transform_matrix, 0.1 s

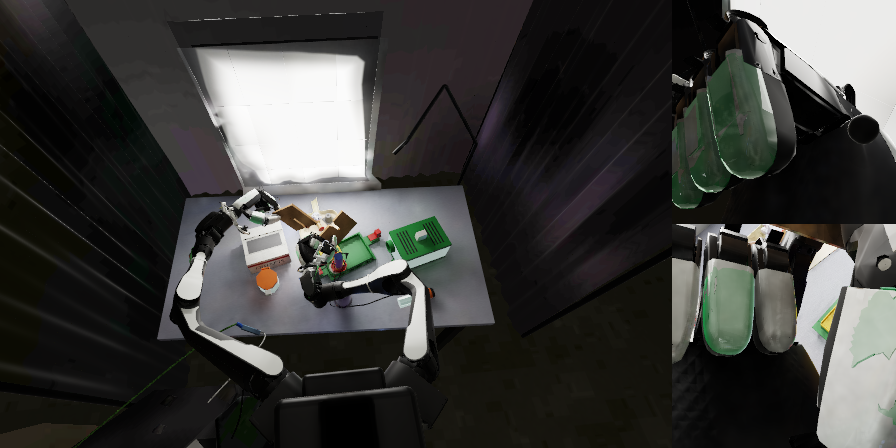R 488 -4 146, 46 -79 -40, -76 -59 29, 7, tips 47 88 66, 47 55 69, 23 73 8, 36 71 -7, 49 71 -22. L 530 168 259, -27 -96 2, 96 -27 1, 7, tips 29 -89 73, 28 -54 75, 18 -73 13, 35 -70 1, 50 -70 -13. Camera -133 8 1280, 51 -2 -86, -9 -100 -2
right matrix: 0.462 -0.758 0.460 0.488 -0.173 -0.586 -0.791 -0.004 0.870 0.286 -0.402 0.146; gripper: 0.007; thumb: 0.047 0.088 0.066; index: 0.047 0.055 0.069; middle: 0.023 0.073 0.008; ring: 0.036 0.071 -0.007; little: 0.049 0.071 -0.022
left matrix: 0.008 0.962 -0.273 0.530 -0.023 -0.273 -0.962 0.168 -1.000 0.014 0.020 0.259; gripper: 0.007; thumb: 0.029 -0.089 0.073; index: 0.028 -0.054 0.075; middle: 0.018 -0.073 0.013; ring: 0.035 -0.070 0.001; little: 0.050 -0.070 -0.013

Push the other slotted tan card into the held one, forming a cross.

right matrix: 0.463 -0.758 0.459 0.488 -0.174 -0.586 -0.792 -0.003 0.869 0.286 -0.403 0.147; gripper: 0.000
left matrix: 0.155 0.922 -0.355 0.531 -0.015 -0.357 -0.934 0.148 -0.988 0.150 -0.042 0.275; gripper: 0.000; thumb: 0.029 -0.090 0.073
